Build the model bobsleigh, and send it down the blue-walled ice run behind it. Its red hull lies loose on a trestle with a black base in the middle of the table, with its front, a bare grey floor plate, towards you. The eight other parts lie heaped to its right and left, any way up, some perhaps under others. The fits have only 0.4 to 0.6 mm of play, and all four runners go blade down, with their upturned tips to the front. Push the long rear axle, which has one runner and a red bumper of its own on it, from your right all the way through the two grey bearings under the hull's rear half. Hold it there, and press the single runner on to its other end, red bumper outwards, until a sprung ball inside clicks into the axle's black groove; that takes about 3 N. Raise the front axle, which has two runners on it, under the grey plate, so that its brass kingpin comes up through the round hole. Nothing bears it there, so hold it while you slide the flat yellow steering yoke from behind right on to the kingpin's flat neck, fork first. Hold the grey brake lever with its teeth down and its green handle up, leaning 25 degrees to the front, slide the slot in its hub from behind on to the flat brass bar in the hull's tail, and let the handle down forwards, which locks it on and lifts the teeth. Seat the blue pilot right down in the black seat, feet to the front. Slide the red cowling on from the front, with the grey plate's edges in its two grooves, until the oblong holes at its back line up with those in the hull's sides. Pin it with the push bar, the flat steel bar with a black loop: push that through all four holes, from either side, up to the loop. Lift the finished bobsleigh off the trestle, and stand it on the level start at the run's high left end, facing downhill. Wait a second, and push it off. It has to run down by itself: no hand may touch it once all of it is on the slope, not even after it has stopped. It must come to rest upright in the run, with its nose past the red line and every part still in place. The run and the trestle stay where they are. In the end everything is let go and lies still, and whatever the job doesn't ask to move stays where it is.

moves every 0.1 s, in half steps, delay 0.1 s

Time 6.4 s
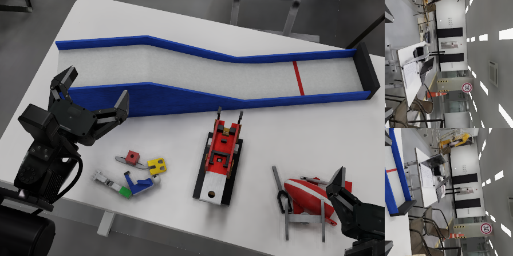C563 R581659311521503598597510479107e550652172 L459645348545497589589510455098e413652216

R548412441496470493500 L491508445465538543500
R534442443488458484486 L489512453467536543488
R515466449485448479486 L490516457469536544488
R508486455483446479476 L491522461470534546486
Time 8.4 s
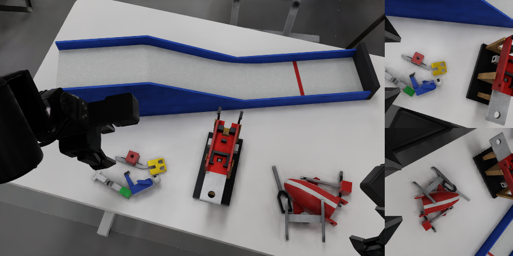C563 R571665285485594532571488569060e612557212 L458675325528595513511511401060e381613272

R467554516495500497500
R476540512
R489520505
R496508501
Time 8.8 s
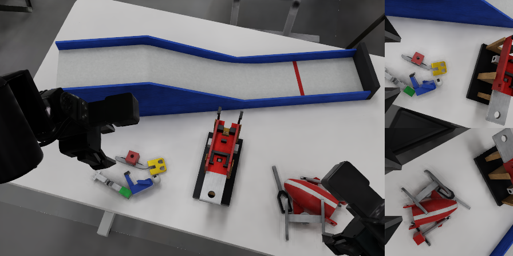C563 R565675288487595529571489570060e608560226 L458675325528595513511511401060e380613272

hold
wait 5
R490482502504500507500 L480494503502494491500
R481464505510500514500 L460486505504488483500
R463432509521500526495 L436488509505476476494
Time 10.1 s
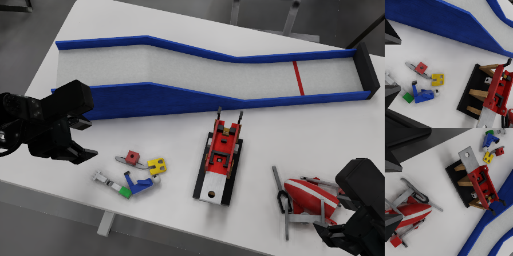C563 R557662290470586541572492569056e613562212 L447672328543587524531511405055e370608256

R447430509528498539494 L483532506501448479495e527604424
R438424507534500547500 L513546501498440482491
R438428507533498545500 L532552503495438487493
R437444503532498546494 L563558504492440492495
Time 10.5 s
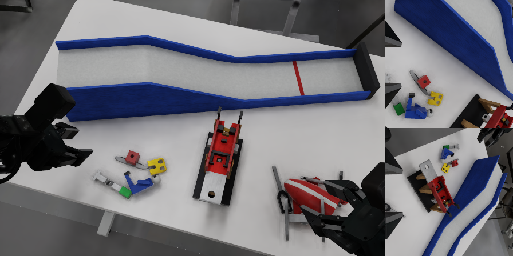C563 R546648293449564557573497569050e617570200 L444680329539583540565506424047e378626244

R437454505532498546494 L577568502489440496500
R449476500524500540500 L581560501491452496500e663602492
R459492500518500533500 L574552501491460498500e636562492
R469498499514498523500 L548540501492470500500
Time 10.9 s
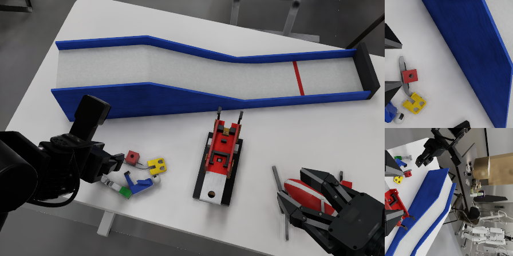C563 R535637295433532568572503570045e617577199 L456693329522585547590501455044e407651240

R477504499510498516500 L541530498493480498500
R490504500504500507500 L515514503498490500500
R496506499 L508504500
hold
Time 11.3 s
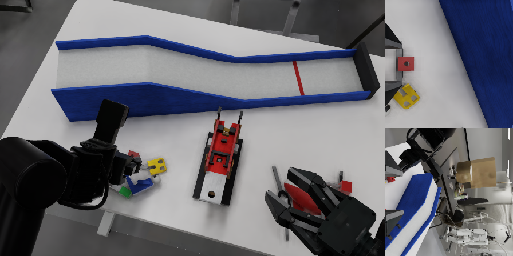C563 R531637295430521569571506570044e617580205 L462699329517587546594499466044e420655239

hold
hold
L500514508
L502530518
L505540519
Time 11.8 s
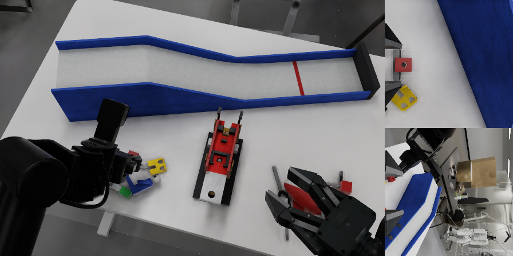C563 R531637295430521569571506570044e617580205 L462700330517587547594500467044e419655240

L508540517
L507530511e473488525
L504520507e469488524
L496514507
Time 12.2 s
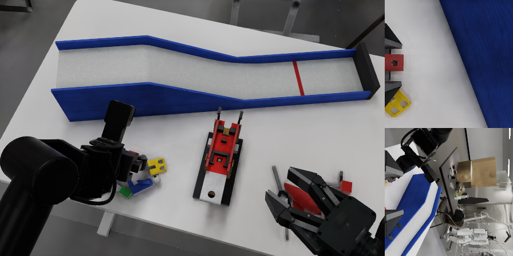C563 R531637295430521569571506570044e617580205 L464707333517587547594499467044e416654243

L503508503
L502502501498500500460
L500500502498500500460e492496508
L500500502500500500468e491496506
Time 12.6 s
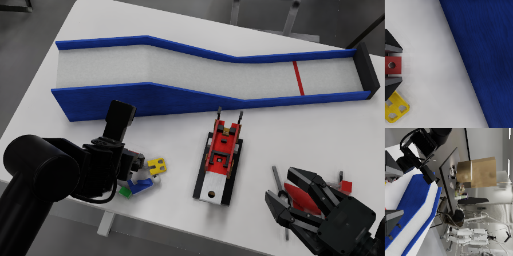C563 R531637295430521569571506570044e617580205 L464708334517587546594500467028e414653245

L497500503500500502477
L500500500500500500476
L501500498500500500476
hold
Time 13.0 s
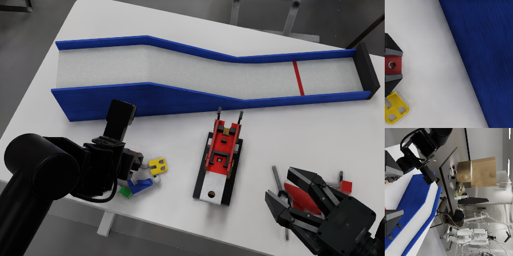C563 R531637295430521569571506570044e617580205 L464708334516587546594500467024e413653245

hold
hold
hold
R483506516 L500478500
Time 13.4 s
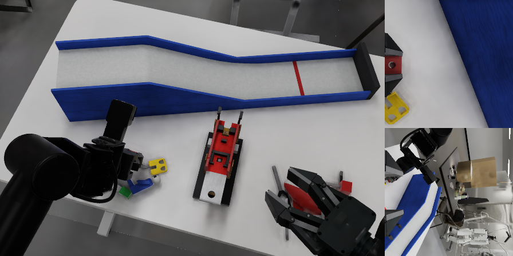C563 R531637295430521569571506570044e617580206 L464708334516587546594500467024e414653245

R465512533 L500456500
R456514539 L507424504501500496490
R456516539 L513402503498500492490e531502526
R475510524 L525382500495504487490e513490553
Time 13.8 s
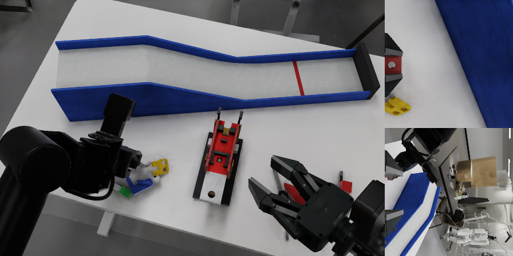C563 R524639301431521569571506570044e615581216 L465699332517588544594499466024e416653247

R492504508 L531376499492506483490
R502502501 L535370492490508482490
L542358488487508479490e425440584
L551352482484510475490e408422590
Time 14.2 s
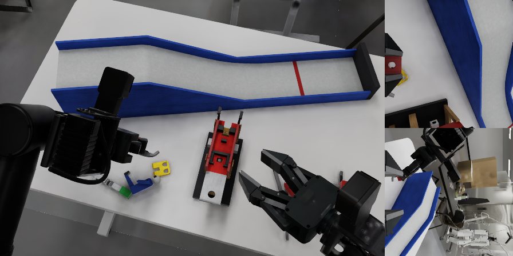C563 R522640303430521569571506570044e613582220 L473674330532587537591483462024e413647259

L550362476483514479490e422418586
L558384474485516479490
L566392474483514473490
L577398469480516468490e490450554
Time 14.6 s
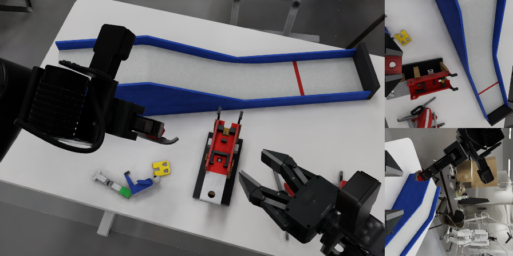C563 R522640303430521569571506570044e613582220 L483651325548585523583464458024e403636272

L585406467477518464490e494450551
L594438461472520461490
L607464456468522454490
L593506459472518459490e549532497
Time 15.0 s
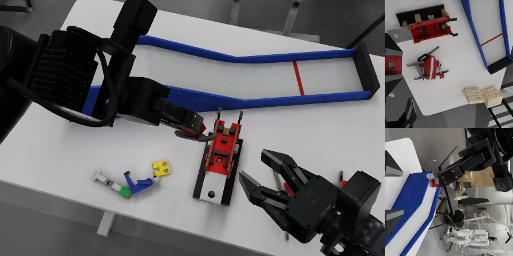C563 R522640303430521569571506570044e613582220 L502634317572570500563435458024e406631279

L573534468478514468490e542534486
L544544479483510481490
L535532483487506487490
L517514494494502493490
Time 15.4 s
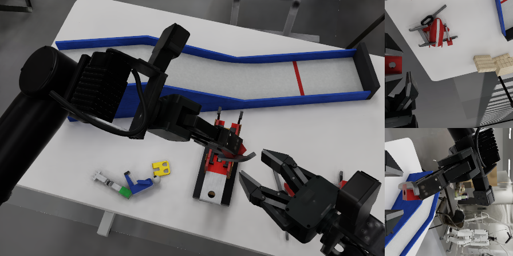C563 R522640303430521569571506570044e613582220 L515640310583553484545419463024e414637277

L505502497
L500496502
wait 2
R487510513502498501500
R474522527503496503500
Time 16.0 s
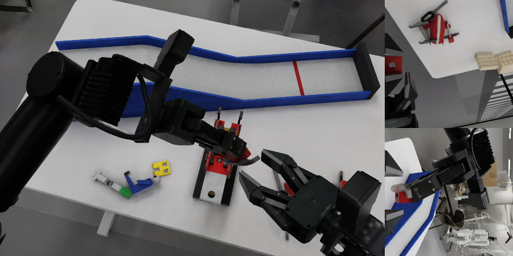C563 R522640304430521569571506570044e613582221 L517641310584551482543417464024e416639277

R469520526
R475512523
R483504514
R489502507
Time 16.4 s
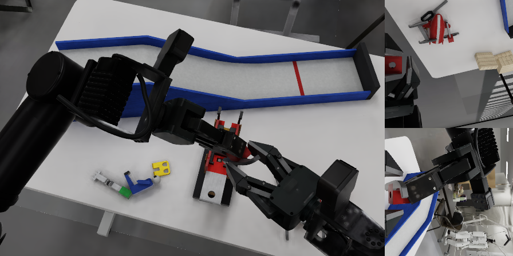C563 R517643308429519568570506571044e610585229 L517641310584551482543417464024e416639277

R497500503500500500460
R498498500500500500460
R500500500500500500467
R500500500500500500472
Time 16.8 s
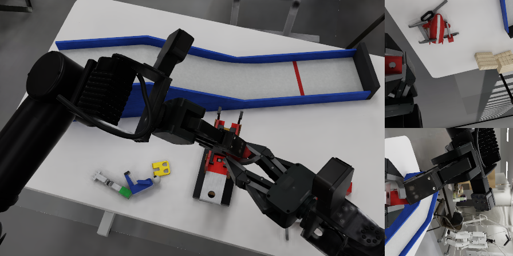C563 R516643309429519568570506571029e609585230 L517641310584551482543417464024e416639277

R498500500500500500472
R498500500500500500472
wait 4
L500500500500500500514
L500500500500500500513
L500500500500500500511
hold
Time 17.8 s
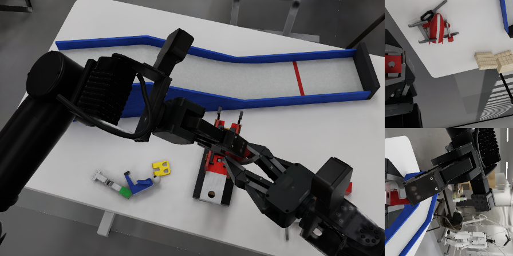C563 R516643309429519568570506571029e609585230 L517640310584551482543417464034e416639277

hold
hold
L486494503
L473486507
L449472512
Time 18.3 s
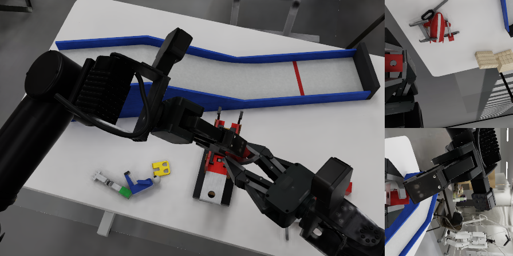C563 R516643309429519568570506571029e609585230 L515639310584550482542416465035e415638277

L434462516502502501500
R513490493507500494490 L415442516518522508500
R525480486513502487490 L407428516532542513500
R549458472525506474490 L425430520539550515500e481358591
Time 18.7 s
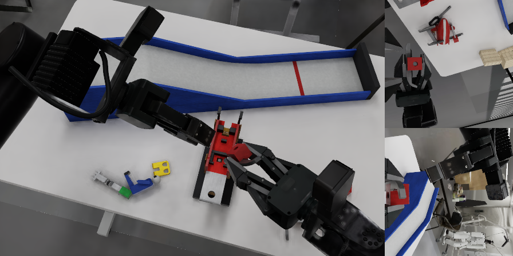C563 R517642308430519568570501572029e610584227 L501630311581554475539420454035e406627283

R564440460534508463490 L443444520539552515500e451286578
R558444468539508458490 L465458517541552517500
R542456480541508457490 L462464515546562520500e474290537
R524470490541508457490 L469468518555574522500e500308533
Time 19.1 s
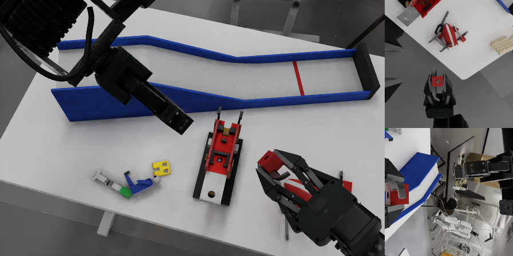C563 R528633302439519576568465564029e615577213 L496622312569564467528434430035e403603295

R514480497540508460490 L475470523560584527500e517326529
R497492503540506460490 L498480525567594529500e544338529
R488504509539508458490 L522488524571602532500e567348529
R465520519539506456490 L557510513572606534500e599370534
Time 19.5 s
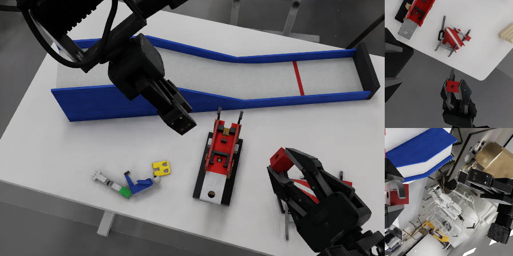C563 R531630302449512585555428543029e615575213 L498622314557575465511451413035e406586300

R451530528537504458490 L581534503570604535500e623394532
R441538530530502464490 L565548489551578531500e600436523
R442542532526502469490 L536556479527544520500e563476514
R453534526520502479490 L509542487506512507500
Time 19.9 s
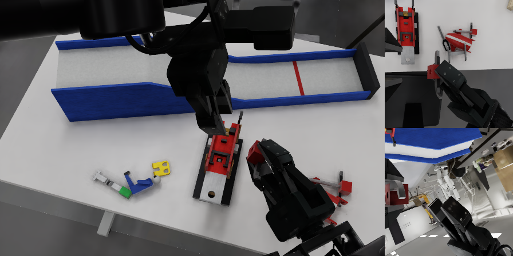C563 R523636308456503590532407519029e607576232 L510628314529592472471481406035e421573305

R465526519513500487490 L501528496
R484514510506500492490 L501516498
R495504503 L500508498
hold
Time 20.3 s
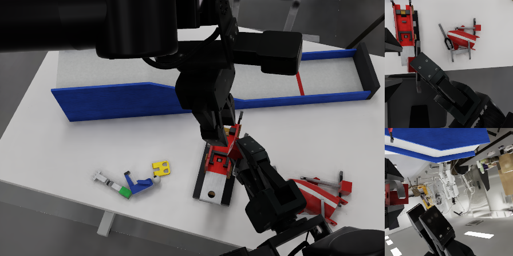C563 R518640312457500590524404512029e601581243 L511632313526593473469482407035e423574305

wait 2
L505518497
L510534491
L513540487
L511538487
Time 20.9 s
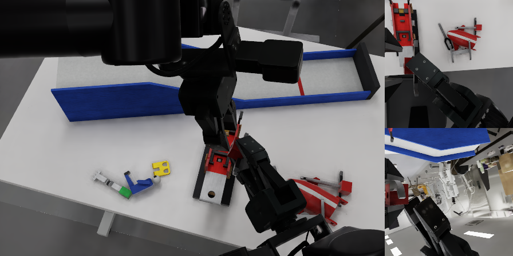C563 R518640312457500590523403511029e601581243 L512637312526593473469482407035e424576306

L510528489
L506520492
L505512495
L503508497
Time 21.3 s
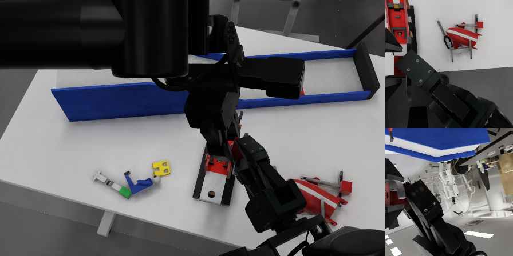C563 R518640312457500590523403511029e601581243 L514642311526593473469481407035e425579306

L501504498502500500464e502490500
L502500500502500500464e500490500
L499498502500500502476
L498500500500500500476
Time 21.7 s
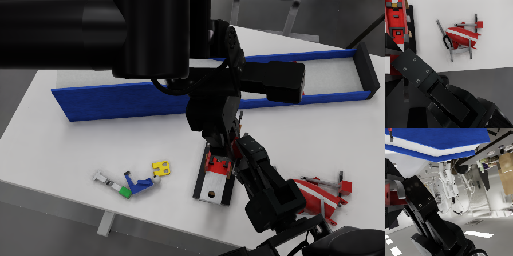C563 R518640312457500590523403511029e601581243 L514643310526593473469482407024e425579306

L500500500500500500476
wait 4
R500498500500500502514
R498498500500500502513
R498498500500500500511
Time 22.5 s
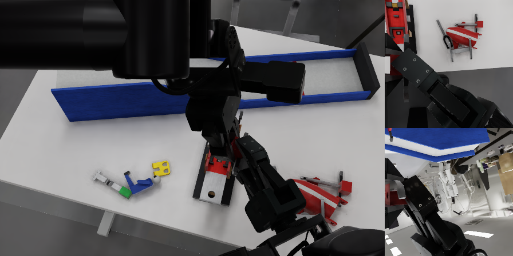C563 R517640312456500590524404511033e601581243 L514643310526593473469482407024e425579306

hold
hold
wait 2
R505500485
R512500472
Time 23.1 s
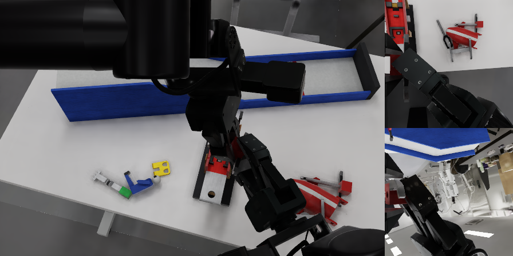C563 R517640311456500590524403511040e601581242 L514643310526593473469482407024e425579306

R529504450
R540504433498500500500
R574528464469500501500 L494514510501500498490
R601548503443500501500 L486528518503498495490
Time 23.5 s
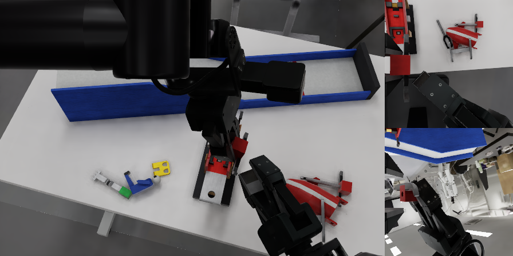C563 R523642302455504589524404516040e606578235 L514643311526593473469482407024e424580306

R622548528440502500500 L468560537502494493490
R620554531442502499500 L458584547504494491490
R619562531444502499500 L449598551504494491490
R614568530446502498500e505496485 L449598551504494491490
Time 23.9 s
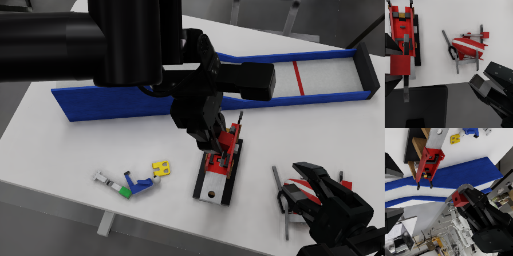C563 R544654304454543578525422558040e612568222 L509655319533592478470488405024e417585304

R610574529448502498500e498510509 L451598553504492491490
R604578529449502500500 L449598551504492489490
R599584526449500500500 L449598551504494489490
R598588524449500500500 L447598554504492491490
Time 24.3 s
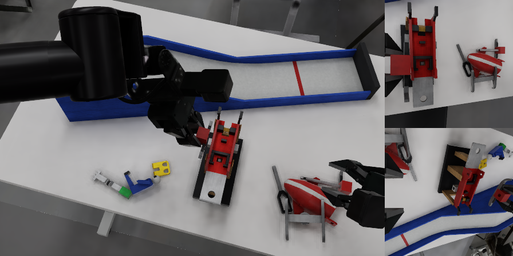C563 R564670309453570554525451584040e610570225 L500673330542589483473495404024e408595300

R593594521451500499500 L455586546502492493490
R589598520452500499500 L459572536502494493490
R576590515459500500500 L474552527503496495490e495534487
R562578512467500500500 L478540520501496498490
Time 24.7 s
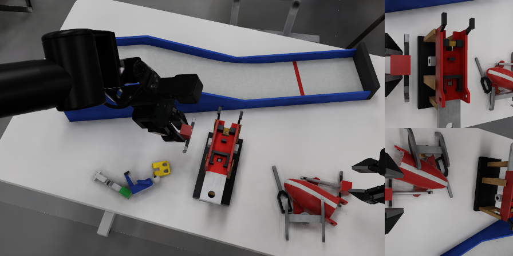C563 R582687313452584526524484596040e604582238 L492689339547587488476499403024e406602297

R543558508477500499500 L492516508
R530546507483502498500 L499504502
R515524503491502498500
R506510501
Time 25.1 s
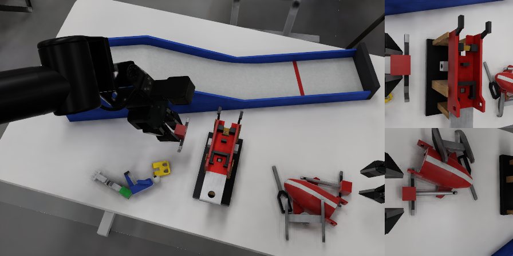C563 R590697314452587512524500597040e597597244 L490692341548587489478500403024e406605296

hold
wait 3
R492518502
R484532504500498502500
R474542504
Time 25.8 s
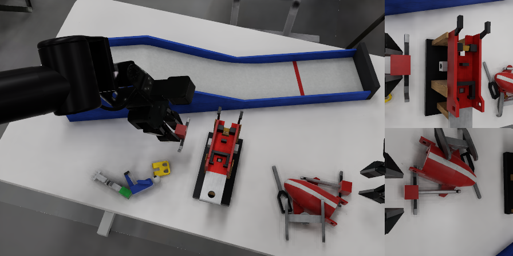C563 R590699315452587512525500597040e595600245 L490692341548587488477500403024e406605296

R476542504
R480532501
R486522501
R492512502
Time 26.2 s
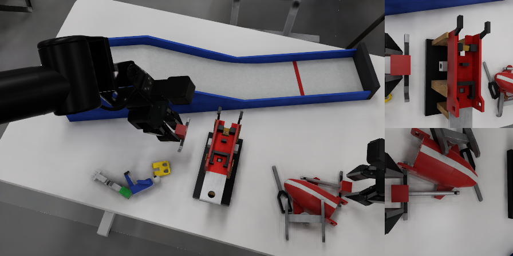C563 R586707316452587512524500597040e590608246 L490692341548587488477500403024e406605296

R492508502
R496504501500500500460
R498502500500500500460
R498500500500500500472
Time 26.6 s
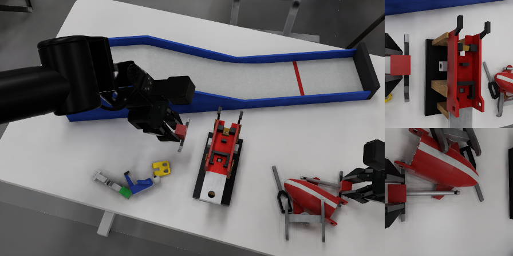C563 R585708316452587512524500597026e589609247 L490692341548587488477500403024e406605296

R498500500500500500477
R498500500500500500477
R498500500500500500477
hold
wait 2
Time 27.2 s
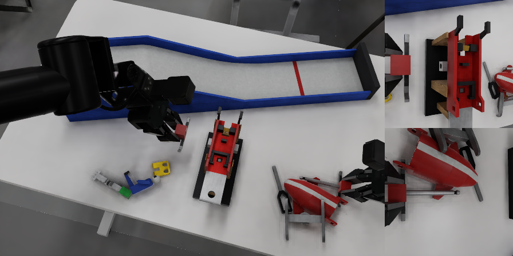C563 R585708316452587512524500597024e590608246 L490692341548587488477500403024e406605296

hold
R519488493
R536476487
R552456484
R550442484
R508428500
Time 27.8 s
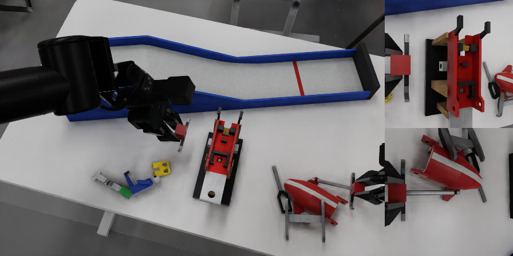C563 R591702313452587512524500597024e594603245 L490692341548587488477500403024e406605296

R466426514
R411442532
R386466540
R367480538501496504490
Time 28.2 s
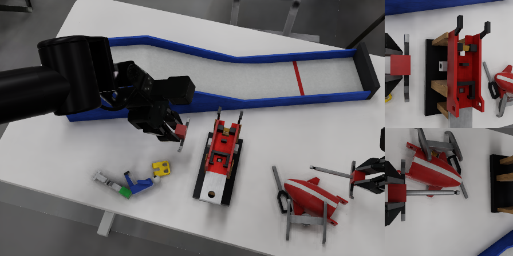C563 R583691317453587513525500597024e598589245 L490692341548587488477500403024e406605296

R367480538
R383488534
R394496531
R427514522
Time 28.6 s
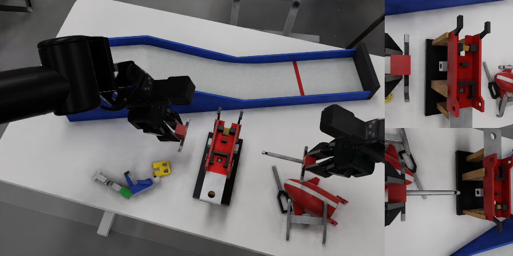C563 R559689324451586512524500597024e591584252 L490692341548587488477500403024e406605296

R447528513
R478524503
R490508502
R499500504
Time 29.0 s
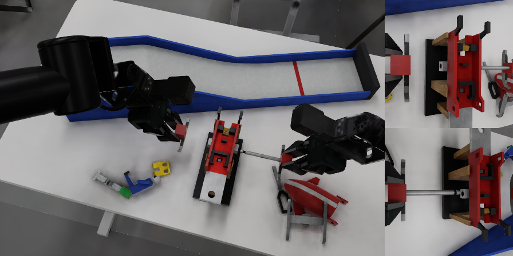C563 R550692326451586512523500597024e586587256 L490692341548587488477500403024e406605296

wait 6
R498498500500498500490
R494496501
R492498502
R490498502
